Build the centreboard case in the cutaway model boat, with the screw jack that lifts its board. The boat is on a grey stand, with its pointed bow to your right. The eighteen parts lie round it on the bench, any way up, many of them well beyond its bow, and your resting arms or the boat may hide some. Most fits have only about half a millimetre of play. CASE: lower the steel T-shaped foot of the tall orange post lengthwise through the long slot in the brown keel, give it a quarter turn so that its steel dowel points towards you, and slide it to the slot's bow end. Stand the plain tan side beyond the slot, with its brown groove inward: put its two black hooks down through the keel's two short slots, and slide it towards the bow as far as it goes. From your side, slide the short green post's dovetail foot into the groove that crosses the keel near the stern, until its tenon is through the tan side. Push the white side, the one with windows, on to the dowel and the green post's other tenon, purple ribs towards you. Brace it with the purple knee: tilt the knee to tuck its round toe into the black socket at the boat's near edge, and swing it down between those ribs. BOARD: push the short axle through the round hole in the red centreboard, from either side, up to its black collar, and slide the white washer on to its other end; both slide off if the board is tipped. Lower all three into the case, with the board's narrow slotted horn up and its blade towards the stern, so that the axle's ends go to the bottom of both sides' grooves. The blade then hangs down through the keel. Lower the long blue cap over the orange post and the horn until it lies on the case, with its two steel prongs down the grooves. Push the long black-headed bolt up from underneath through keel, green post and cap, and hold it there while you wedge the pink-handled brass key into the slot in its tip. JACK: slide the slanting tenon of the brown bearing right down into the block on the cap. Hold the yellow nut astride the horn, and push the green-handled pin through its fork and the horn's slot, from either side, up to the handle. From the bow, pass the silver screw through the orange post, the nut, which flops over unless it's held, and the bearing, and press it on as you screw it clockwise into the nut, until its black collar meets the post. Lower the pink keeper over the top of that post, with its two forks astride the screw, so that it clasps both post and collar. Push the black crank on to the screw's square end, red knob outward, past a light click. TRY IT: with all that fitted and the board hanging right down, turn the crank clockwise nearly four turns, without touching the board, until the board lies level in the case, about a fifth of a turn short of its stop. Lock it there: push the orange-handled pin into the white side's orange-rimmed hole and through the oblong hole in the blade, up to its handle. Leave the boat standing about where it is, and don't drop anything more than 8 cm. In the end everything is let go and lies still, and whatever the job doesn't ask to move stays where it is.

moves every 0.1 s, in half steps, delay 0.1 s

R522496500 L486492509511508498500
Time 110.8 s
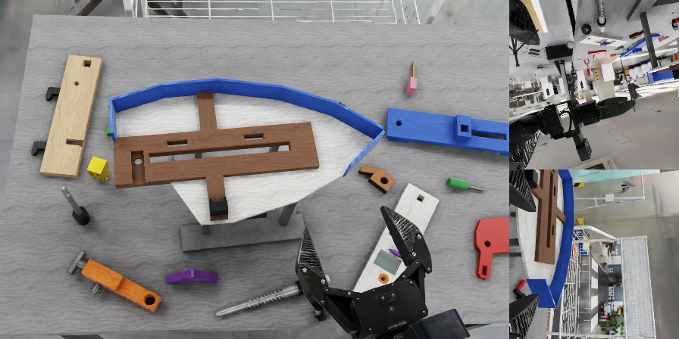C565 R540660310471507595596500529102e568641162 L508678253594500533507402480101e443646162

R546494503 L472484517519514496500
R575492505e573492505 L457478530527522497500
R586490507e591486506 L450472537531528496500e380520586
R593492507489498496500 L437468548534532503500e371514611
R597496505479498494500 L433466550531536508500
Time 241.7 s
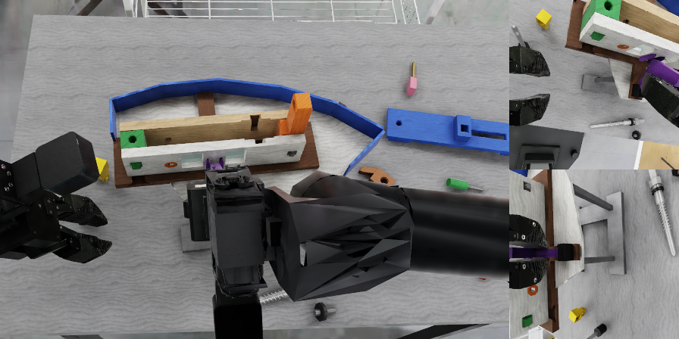C565 R502668316493586551401500486012e591619276 L466679301543589514530500405024e381592243

R500504502480500498490e494462521
R500504502480500498490e493456523
R501502504490500498490
hold
hold
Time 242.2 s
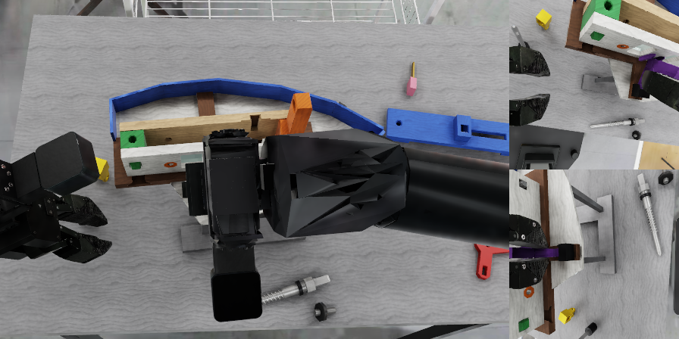C565 R502669317494592539401500487012e589613279 L466679301543589514530500405024e381592243

hold
R500502500492500498490
R500504500484500497490
R500506502480500498490
R500506502480500498490e486466518
R500506502480500498490e486462518
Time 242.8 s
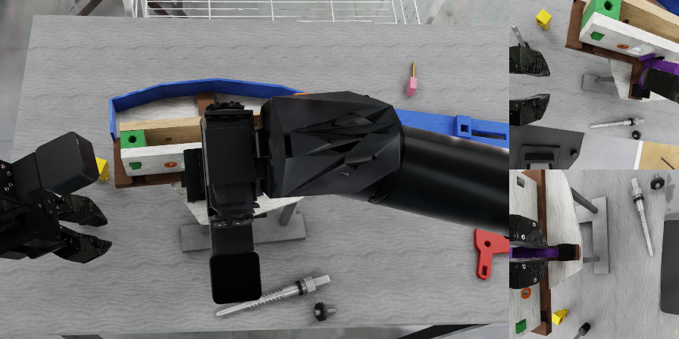C565 R502670317496596529401500486012e586610281 L466679301543589514530500405024e381592243

R500506502480500496490
R502506502480500496490
R502506502482500496490
R502506502482500496490e479474512
R500506502480500496490e477470514
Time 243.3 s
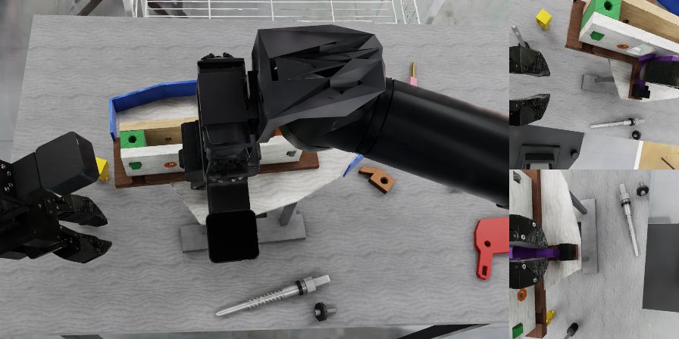C565 R502671317498599512401500486012e582605284 L466679301543589514530500405024e381592243

R502506502480500496490
R502506502482500498490
R502504502490500500490
hold
hold
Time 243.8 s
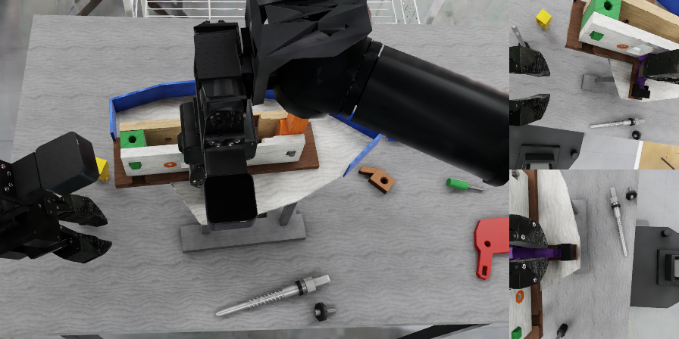C565 R502672317499600498401499486012e576601287 L466679301543589514530500405024e381592243

hold
hold
R500502500500500498514
R500502500500500498510
R500502500500502500508
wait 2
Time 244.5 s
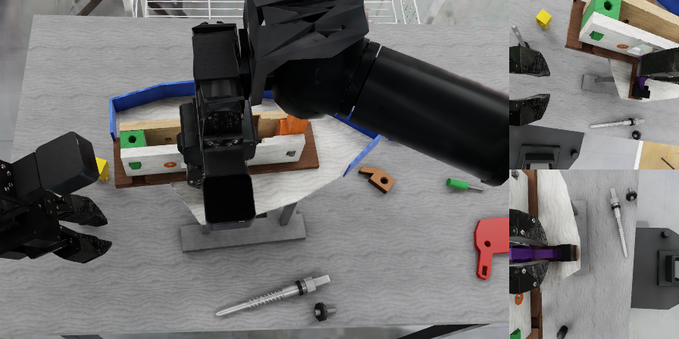C565 R502672317501600498401500486021e576601287 L466679301543589514530500405024e381592243

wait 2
R498490500
R500482500
R500472502
R500466502e501462506
R500464502e501456506
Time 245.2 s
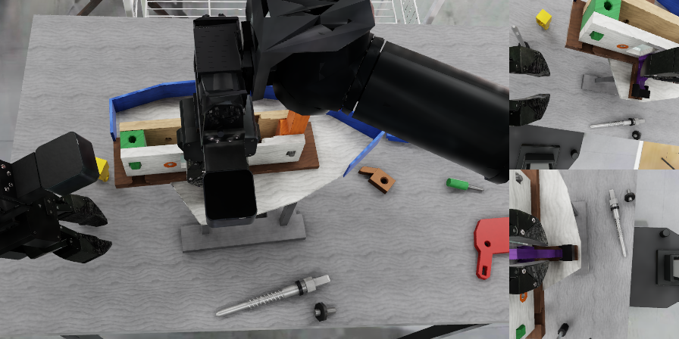C565 R502669317500600498401499486021e576600287 L466679301543589514530500405024e381592243

R503464505
R502480500
R500494500
hold
hold
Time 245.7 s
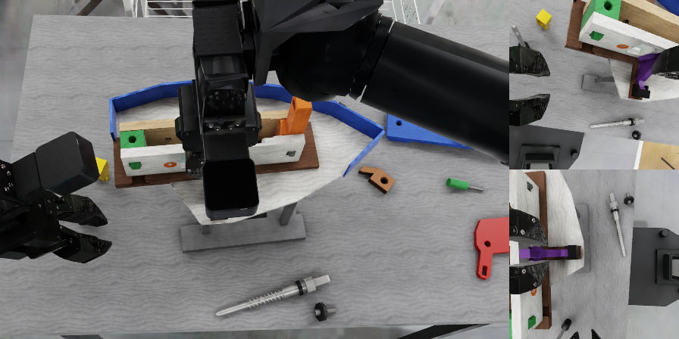C565 R502663317500600498401500486021e577594287 L466679301543589514530500405024e381592243

R502478500
R502456500
R524458484500500500540
R548474467500498500540e560464486
R575504454500498500540e585474472
R590522451502498498531
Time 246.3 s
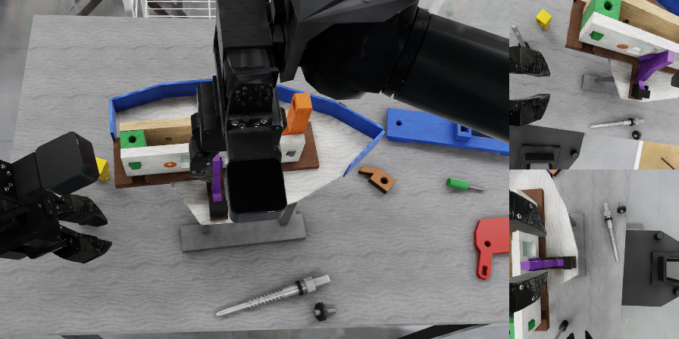C565 R509657313500600498401499487053e585590285 L466679301543589514530500405024e381592243

R600538451500500498520
R597538454498500500511
R600538461498512500500
R601538467500524500500
R604538472500534500500
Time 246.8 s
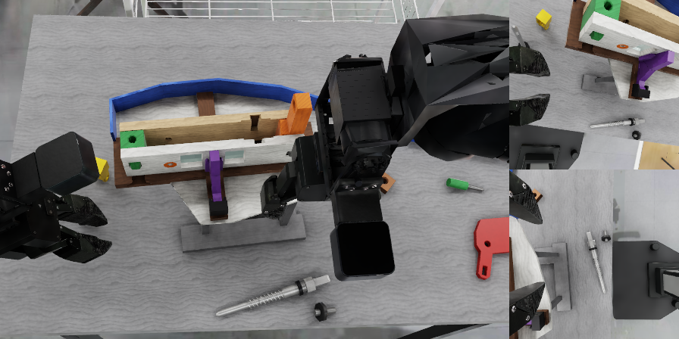C565 R535665304500600499400500494079e609591272 L466679301543589514530500405024e381592243

R603540476498540500500
R604540480498540498500
R603540484500540498500
R604540491500540500500
R606540493498542500500
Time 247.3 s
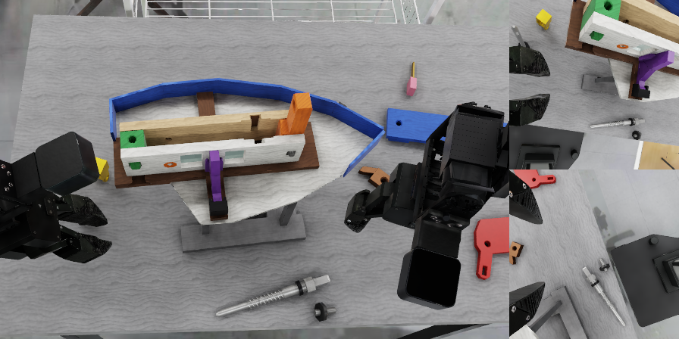C565 R562675300500600499404500529079e627592251 L466679301543589514530500405024e381592243

R606540499498542498500
R605540503500542498500
R607540507500542500500
R608540510498542500500
R609540516498544498500
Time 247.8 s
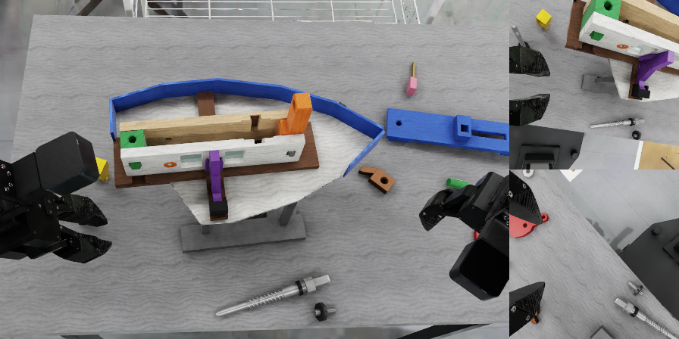C565 R589685301500600500422500563079e633592236 L466679301543589514530500405024e381592243

R608540520500546498500
R607540524500548500500
R607540528498550500500
R604538540498552498500
R599538547500552498500
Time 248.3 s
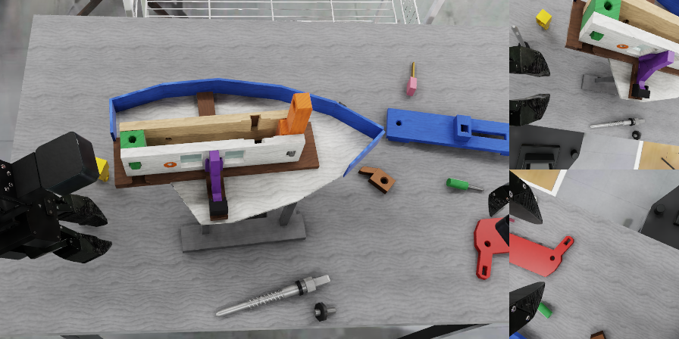C565 R616695308500600500455500590079e634593234 L466679301543589514530500405024e381592243

R583540545500548498500
R569546541498542498500e481538541
R538550524498524500500e481538531
R516552509500510500500
R504530501
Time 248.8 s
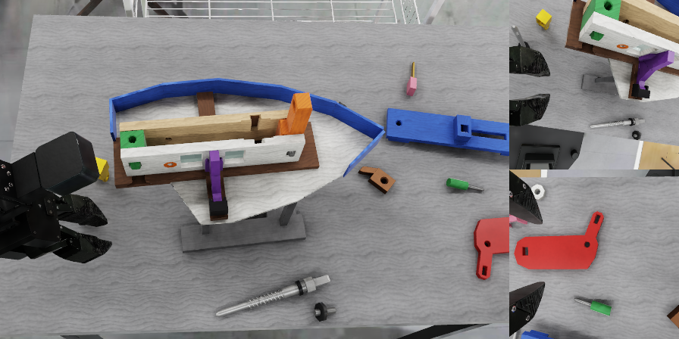C565 R632706318501600500487500599079e630599242 L466679301543589514530500405024e381592243

R498510498
hold
hold
R498518498500502502500
R497534495
R495546493
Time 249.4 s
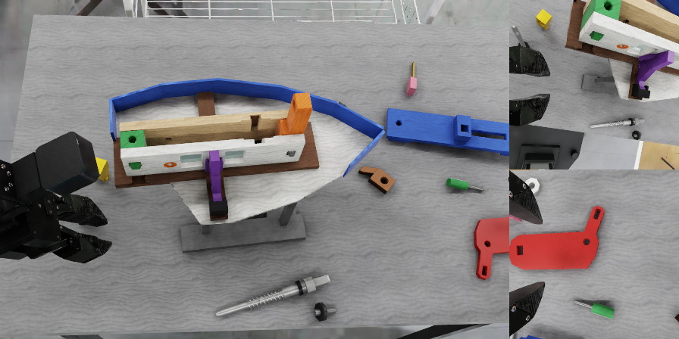C565 R632710318500600500488500599079e629601244 L466679301543589514530500405024e381592243

R495550495498500502500
R497540495
R501530496
R500514498
R496506497
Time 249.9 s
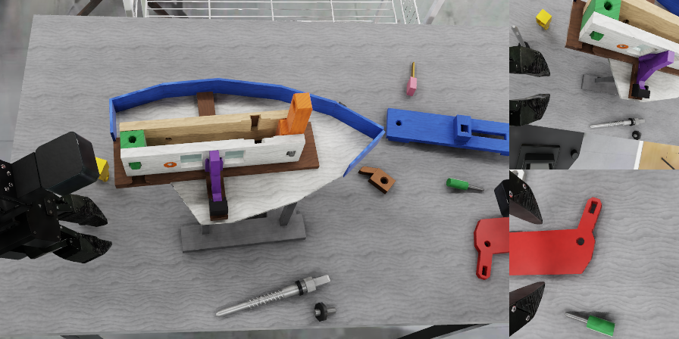C565 R632719317500600499489501599079e626605247 L466679301543589514530500405024e381592243

R498502500500500502460
R498502502500500502460
R498500502500500500460
R496500501500500500460
R496500501500498500460
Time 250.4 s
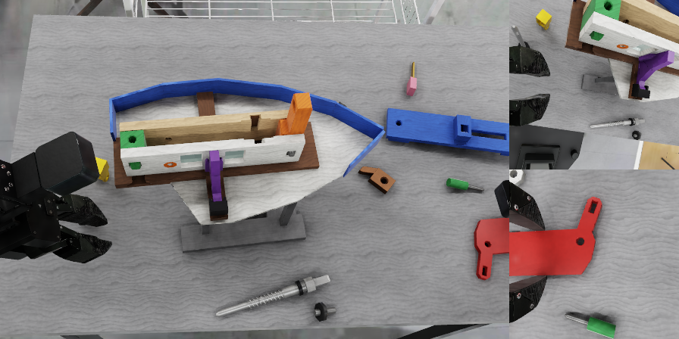C565 R632720317499600499489501599061e626605247 L466679301543589514530500405024e381592243

R496500501500498500460
R496490499
R496480499
R500462502
R499452506
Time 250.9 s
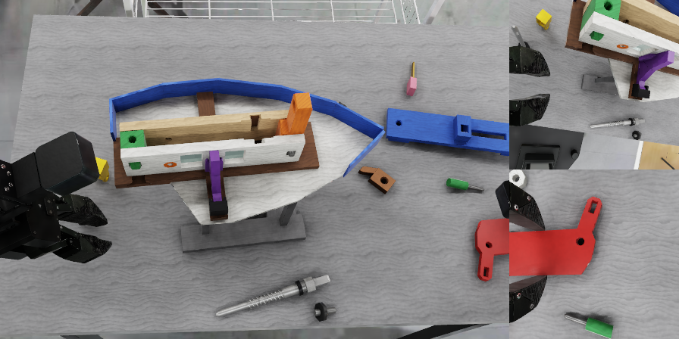C565 R632717316500600498488502599061e627604246 L466679301543589514530500405024e381592243

R496448507
R497450505
R497470505
R496488507
R497498504
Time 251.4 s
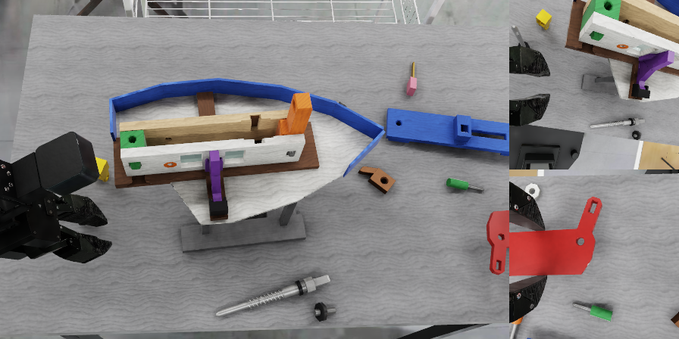C565 R632708316500600499488501599061e630600242 L466679301543589514530500405024e380592242

hold
R499498504
R499498504
R499498504
R497498504
R497498504
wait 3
R486490499504490501490 L504488503506508499500
R473484494508478500490 L509476504513518497500
R457476491515466499490 L513462505520528492500
R446472487516456499490 L515456505524534491500
R432466482516448499490 L517448506528538491500
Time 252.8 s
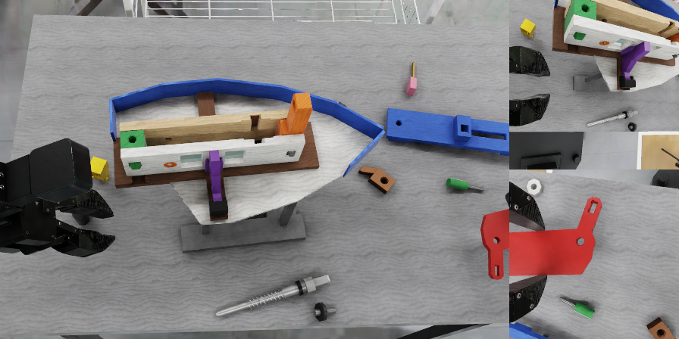C565 R626704316500600507470494595061e632597237 L469673303549586516515510402024e379590239

R426462481518444500490 L521440506531544490500
R424460480520442500490 L521436508533546488500
R426460481521442498490 L516438511533546488500
R424460482521442498490 L516440511533544488500
R424460482521440498490 L516440513533544488500
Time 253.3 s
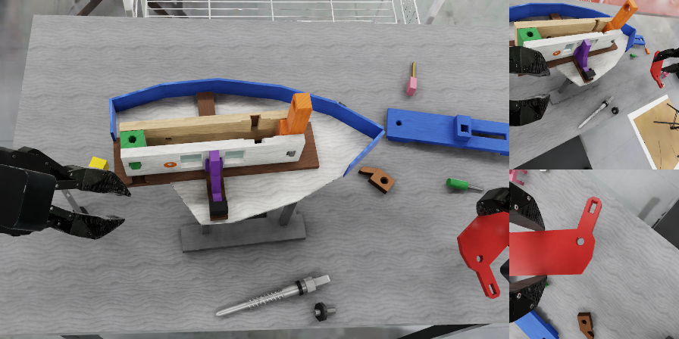C565 R608694312494597523427480565061e636591227 L475657304565575515477539411024e376589232

R426458483521440498490 L518438514535546489500
R426458483521442498490 L519438516535546489500
R426458483521442498490 L520438514533546488500e515518536
R426458481521442498490 L519436516533546486500e521522545
R428458481521442498490 L519436516533544486500
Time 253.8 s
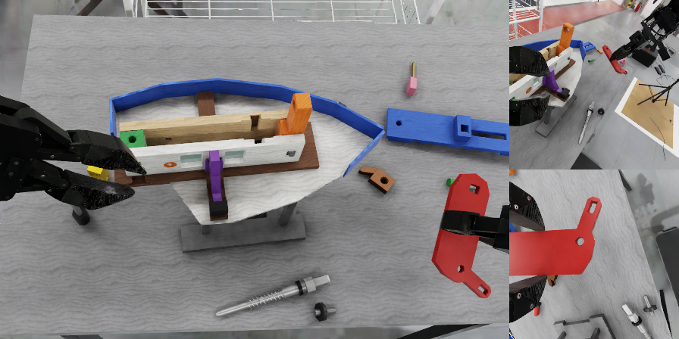C565 R589684307480592535404474513061e636587221 L481640306578563505450566444024e378590238

R428458481521442498490 L519438516533544488500
R428458483521442498490 L532458513528536491500
R428458483521442498490 L545478511522528492500
R428458481521442498490e500484502 L546502503511516494500
R428460481521444498490e499486504 L542518503
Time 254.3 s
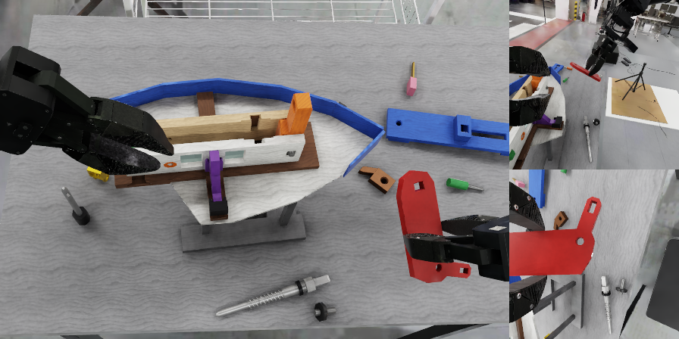C565 R570673303462585536412479457061e637585219 L490630308583556493444580480024e387593252

R429462477521442496490 L523516499
R427462477521442498490 L509502496
R426460481521442498490
R426460481521442498490
R426458481523442499490
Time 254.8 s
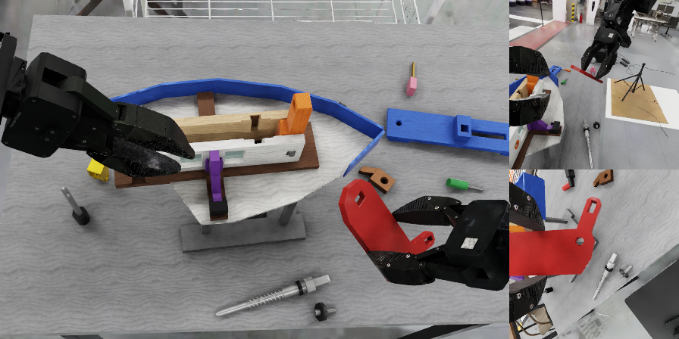C565 R552664298446580527446493416061e636585222 L494633308583556492444581481024e389595254

R426458481523442499490
R424458480521442498490
R426458481521442498490
R426458481523442499490
R428460481523442499490
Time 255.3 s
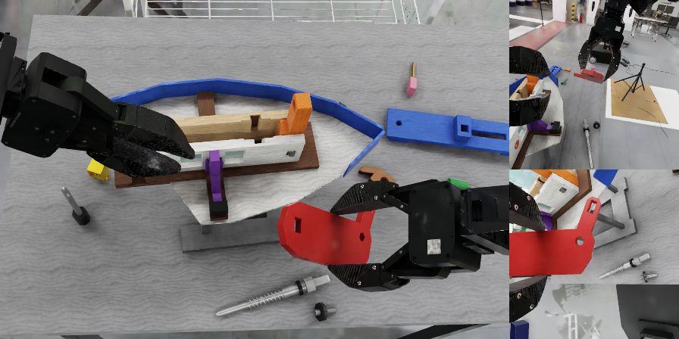C565 R533653293438577511497512401061e634588232 L494633308583556492444581481024e389595254

R426460481521440498490
R428460483521442498490
R429458486522444500490
R432460484522442500490e458538575
R438466485519448498490e452538574
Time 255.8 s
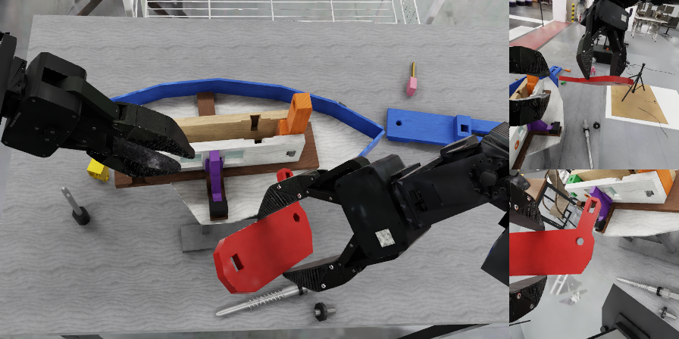C565 R515643288438578492549530418061e628594248 L494633308583555492444581481024e389595254

R441468488516456499490
R455472491513464498490
R467480493510472500490
R482492498506486501490
R496500499
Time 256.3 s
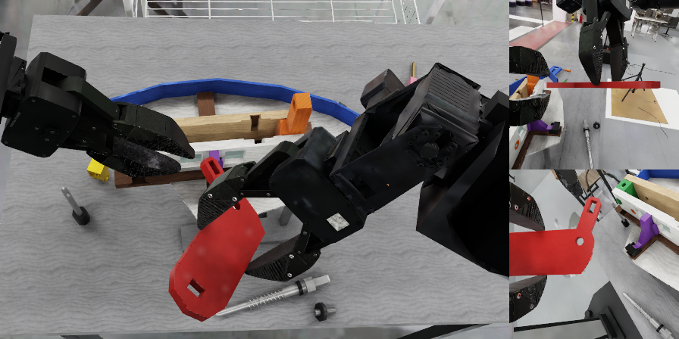C565 R503636285443581482573538443061e618599263 L494633308583555492444581481024e389595254

hold
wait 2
L511508496502498502500
L522516492
L518514489
L515514495
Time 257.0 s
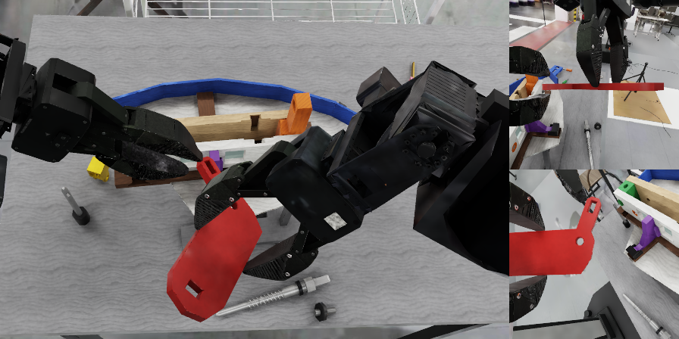C565 R502636285444581482573539444061e617599263 L496634307583556494444581481024e389595254

L517514497
L517514495
L513514495
L509514494
L511514494
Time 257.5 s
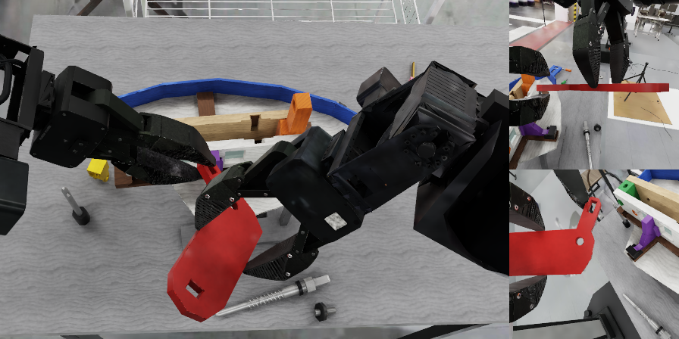C565 R502636285444581482573539444061e617599263 L500636307583556494444581481024e390596255

L513514497
L513512497
L507510495
L503508496
L501506496500500502476
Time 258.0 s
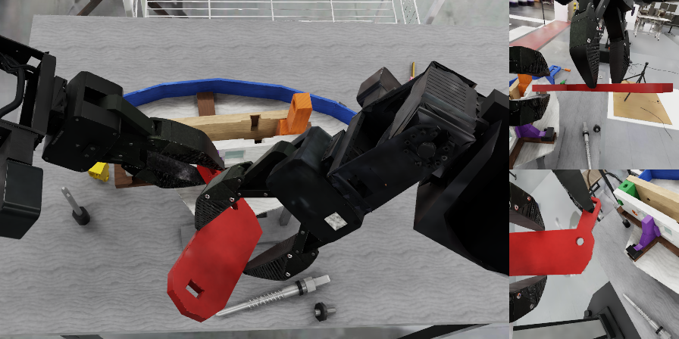C565 R502636285444581482573539444061e617599263 L502637307583556494444581481024e390597256

L500506498500500502476
L498506498500502502484
L500502498500500500492
L500502498498500500492
L500502498498500500492
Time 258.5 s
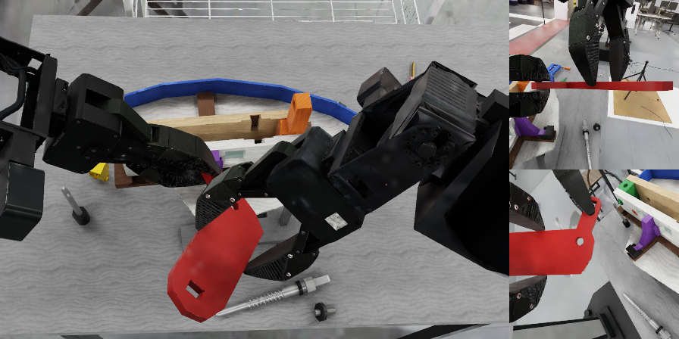C565 R503636285444581482573538444061e617599263 L502638306582557494443580481009e390597256

hold
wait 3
R498500502500500500514
R498500502500500500514
R500498500500500500512
R502500500500500498506
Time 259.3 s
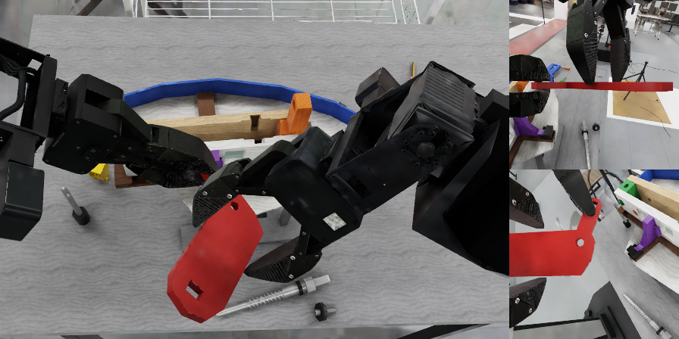C565 R502636285444580481573539444070e617599263 L502638306582557493443580481009e390597256

hold
hold
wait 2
R506492501
R511484504
R518472510
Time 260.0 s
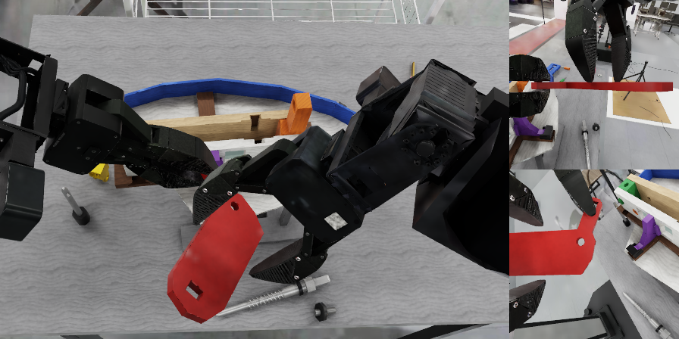C565 R503635285445581481574538444074e617599263 L502638306582557493443580481009e390597256

R524464511
R524460511
R524462513
R514478509
R505492505
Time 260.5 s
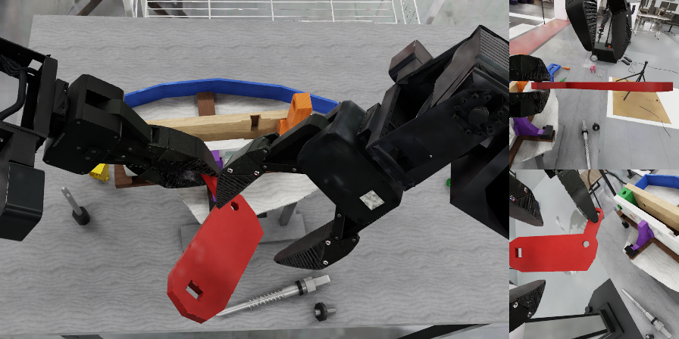C565 R508628287445581481574538444074e620595261 L502638306582557493443580481009e390597256

hold
hold
R510500500497508495500
R518500500496518489500
R531502498498528481472
R540504496497532475472
